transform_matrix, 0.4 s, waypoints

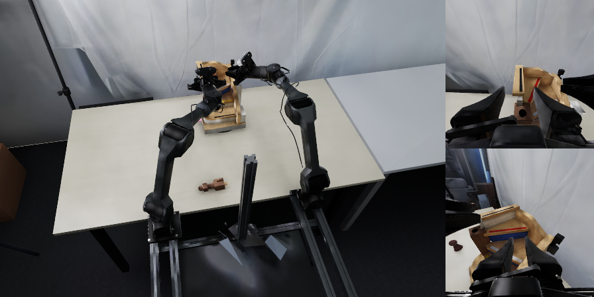R 584 -82 258, 59 75 -30, 80 -59 9, 21. L 533 43 281, 96 3 -26, 3 -100 -2, 52. Camera -560 166 1146, 62 -12 -78, -18 -98 0
right matrix: 0.112 0.803 0.585 0.584 0.292 -0.590 0.753 -0.082 0.950 0.087 -0.301 0.258; gripper: 0.021
left matrix: 0.261 0.029 0.965 0.533 -0.009 -0.999 0.032 0.043 0.965 -0.017 -0.261 0.281; gripper: 0.052

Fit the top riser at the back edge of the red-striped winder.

right matrix: 0.112 0.803 0.586 0.584 0.293 -0.590 0.752 -0.082 0.949 0.088 -0.301 0.257; gripper: 0.022
left matrix: 0.210 0.038 0.977 0.531 0.007 -0.999 0.038 0.049 0.978 -0.001 -0.210 0.309; gripper: 0.053
